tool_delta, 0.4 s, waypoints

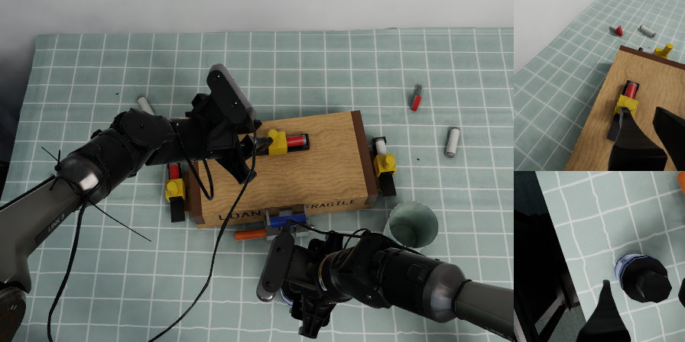R 45 793 139, -29 95 9, 27 -1 96, 66. L -18 701 344, 67 65 36, 48 0 -88, 27. Camera 849, -3 93 38, 100 3 0

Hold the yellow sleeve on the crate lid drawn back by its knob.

R499500499501499500501 L495495526501500500499
